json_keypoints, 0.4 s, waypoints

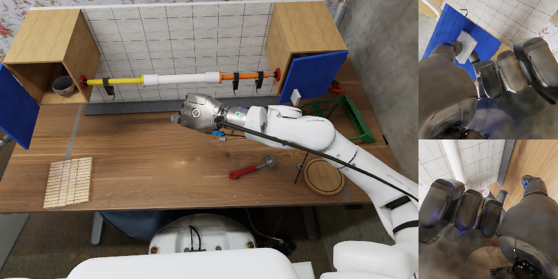R 462 21 286, 60 17 -79, -33 -84 -43, 32, tips -46 -144 240, -42 -183 240, -19 -147 138, 2 -149 134, 22 -156 126. L 431 491 311, 30 -92 -27, 95 31 0, 8, tips -66 160 221, -67 177 223, -35 155 128, -17 158 123, 1 165 116. Camera 19 -17 903, 52 -2 -85, -5 -100 0
{"right": {"points": [391.0, 0.6, 380.4, 471.0, 42.7, 297.3, 453.9, -0.8, 274.9], "thumb": [-46.1, -144.0, 240.4], "index": [-42.4, -183.5, 240.0], "middle": [-18.6, -147.3, 138.3], "ring": [2.3, -149.5, 133.8], "little": [22.3, -156.3, 125.7]}, "left": {"points": [395.4, 601.4, 343.4, 444.1, 495.6, 311.4, 417.9, 487.1, 311.4], "thumb": [-65.9, 160.3, 221.1], "index": [-67.0, 177.1, 223.1], "middle": [-35.3, 155.4, 127.6], "ring": [-16.7, 158.1, 123.4], "little": [1.5, 164.8, 116.4]}}

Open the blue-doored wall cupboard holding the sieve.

{"right": {"points": [389.0, -16.1, 381.9, 467.2, 31.0, 299.3, 448.7, -13.8, 274.3], "thumb": [-46.1, -144.2, 240.3], "index": [-42.4, -183.2, 239.9], "ring": [2.3, -149.6, 133.7]}, "left": {"points": [395.2, 605.4, 342.1, 457.7, 504.3, 310.5, 406.5, 487.0, 310.5], "thumb": [-67.7, 157.1, 222.6], "index": [-68.1, 179.6, 224.0], "ring": [-16.7, 158.0, 123.5]}}
